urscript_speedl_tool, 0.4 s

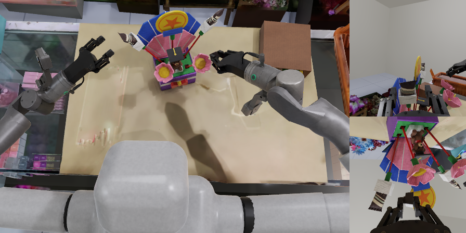R 114 763 425, -54 54 64, -81 -15 -56, 19. L -202 748 447, 78 -29 55, 52 -16 -84, 52. Camera 1040, -1 95 31, 100 1 0

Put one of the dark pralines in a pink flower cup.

speedl(in_tool([0.003, 0.039, 0.002, -0.09, 0.00, -0.04]), a=5) # right
rq_move(231) # right
speedl(in_tool([0.000, 0.000, 0.000, 0.00, 0.00, 0.00]), a=5) # left
rq_move(70) # left
